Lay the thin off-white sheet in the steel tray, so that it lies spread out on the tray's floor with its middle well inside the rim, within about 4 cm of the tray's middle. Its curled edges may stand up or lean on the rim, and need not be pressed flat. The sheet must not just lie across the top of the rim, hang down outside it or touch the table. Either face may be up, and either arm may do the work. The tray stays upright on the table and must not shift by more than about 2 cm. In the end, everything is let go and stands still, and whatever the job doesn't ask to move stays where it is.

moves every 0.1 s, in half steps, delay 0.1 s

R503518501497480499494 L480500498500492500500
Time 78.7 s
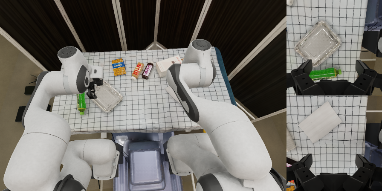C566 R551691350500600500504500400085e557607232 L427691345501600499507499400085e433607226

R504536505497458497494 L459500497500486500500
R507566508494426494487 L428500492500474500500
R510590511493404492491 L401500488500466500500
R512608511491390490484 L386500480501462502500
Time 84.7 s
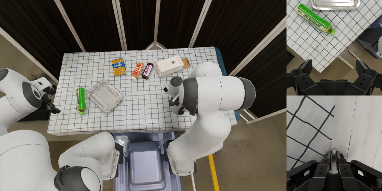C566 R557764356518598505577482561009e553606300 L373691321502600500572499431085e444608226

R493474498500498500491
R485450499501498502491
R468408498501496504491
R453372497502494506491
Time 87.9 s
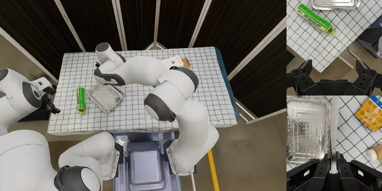C566 R443729383498600500563501577009e522617306 L373691321502600500572499430085e444608226

R504502507
R504502507
R506500504
R503500503
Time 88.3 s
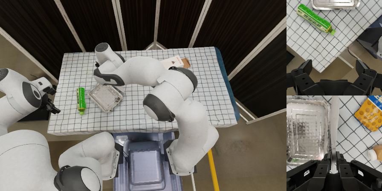C566 R443729383499600501564500577009e521617306 L373691321502600500572499430085e444608226

hold
hold
hold
R482502478
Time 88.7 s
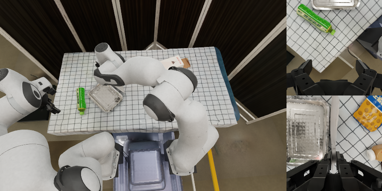C566 R443729383500600502564499577009e521618306 L373691321502600500572499430085e444608226

R465506457
R438520426
R419532400
R410554391499498503491
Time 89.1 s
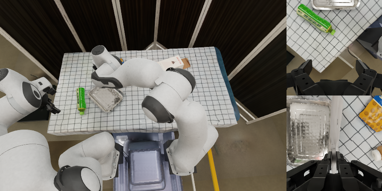C566 R438730378500600502564499577009e519618304 L373691321502600500572499430085e444608226

R408572393
R415592408
R421604419
R432606434
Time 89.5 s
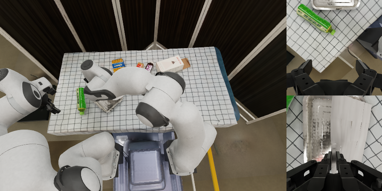C566 R424739361501600501563499577009e512621303 L373691321502600500572499430085e444608226

R438600447
R450578464502500506491
R457560478500500506491
R467538490500500506491
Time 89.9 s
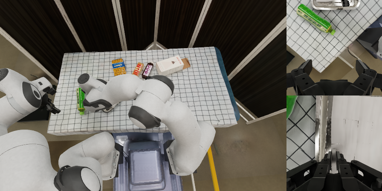C566 R417754351502600501563498578009e505628303 L373691321502600500572499430085e444608226

R473524496501502508491
R479512501502502508491
R484504501502500506491
R487500500
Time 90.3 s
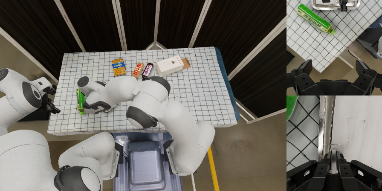C566 R415758350501600501563498577009e502631304 L373691321502600500572499430085e444608226

R487500500
R489500499
R491502499
R491502499
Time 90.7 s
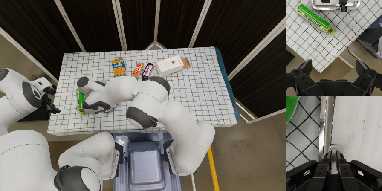C566 R414758350501600502563498578009e502631304 L373691321502600500572499430085e444608226

R494502500
hold
hold
hold
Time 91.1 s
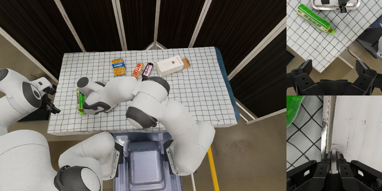C566 R413758350499600502563499578009e502631304 L373691321502600500572499430085e444608226

hold
hold
hold
R501500497498500501514
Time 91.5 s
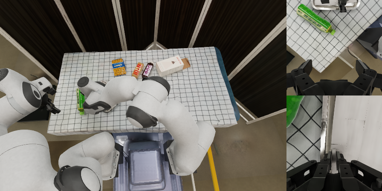C566 R413758351499600502563499578009e502631304 L373691321502600500572499430085e444608226

R501498497500500500511
R501494497500500500513
R501488497500500500505
R502456499500500500514
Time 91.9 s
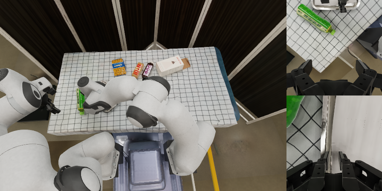C566 R413758350499600501563500577021e502631304 L373691321502600500572499430085e444608226

R504424499500500500512
R506384498500500500540
R511352496499500498540
R515344493499500496540
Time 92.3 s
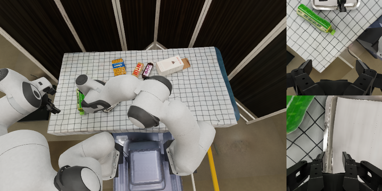C566 R411751351497600502563500577039e504628303 L373691321502600500572499430085e444608226

R518346490497500497540
R519394487496500495533
R518440486494500496524
R516478484494500496515
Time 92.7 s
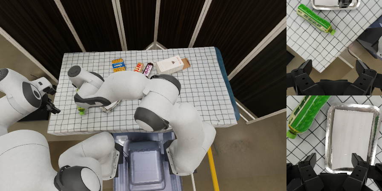C566 R411730352497600504563499577075e510621299 L373691321502600500572499430085e444608226

R514498485492500496506
R514502485492500496500
R512500486493500498500
R508500487494500500500
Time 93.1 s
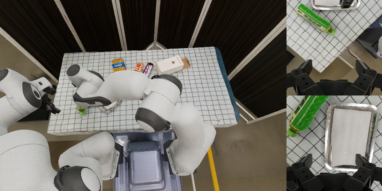C566 R412729352498600504563498577085e511620299 L373691321502600500572499430085e444608226

R505498490
R504496494
R505494496
R504494499
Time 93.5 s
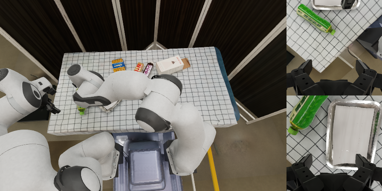C566 R413730351498600501564500577085e511620299 L373691321502600500572499430085e444608226

R504494499
R504494499
R504496499
hold
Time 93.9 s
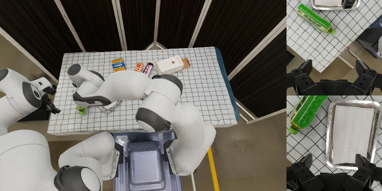C566 R413729351498600501563500577085e512619299 L373691321502600500572499430085e444608226

hold
hold
hold
hold
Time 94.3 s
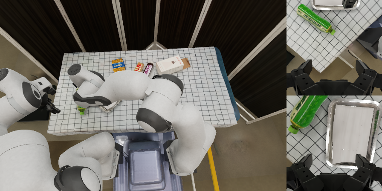C566 R414729350498600501563500577085e512619298 L373691321502600500572499430085e444608226

hold
hold
hold
hold
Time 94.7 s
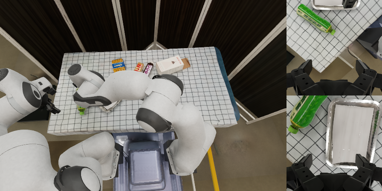C566 R414729350498600501563500577085e512619298 L373691321502600500572499430085e444608226

hold
hold
hold
hold
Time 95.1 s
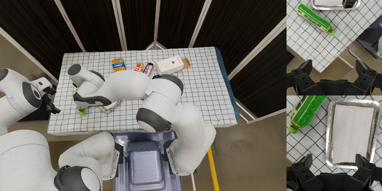C566 R414729350498600501563500577085e512619298 L373691321502600500572499430085e444608226

hold
hold
hold
hold
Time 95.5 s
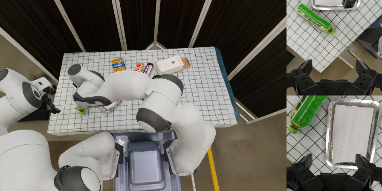C566 R414729350498600501563500577085e512619298 L373691321502600500572499430085e444608226

done
